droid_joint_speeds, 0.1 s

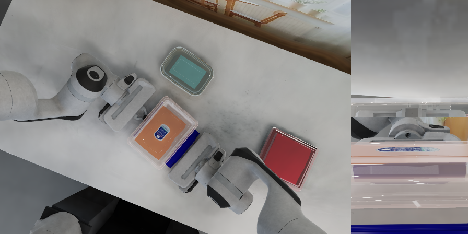R joints -38 48 39 -137 99 135 -138, 427 -30 18, 30 91 -30, 95 -31 1, 0. L joints 42 54 -34 -115 -37 114 13, 471 118 30, -29 -91 -28, 95 -31 1, 0. Camera 438 -14 973, 8 4 -100, 40 -92 0

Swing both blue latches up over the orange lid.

[0.00, 0.01, 0.00, 0.01, -0.02, -0.01, 0.01, 1.00, 0.02, -0.01, -0.01, -0.02, -0.03, 0.02, 0.01, 1.00]
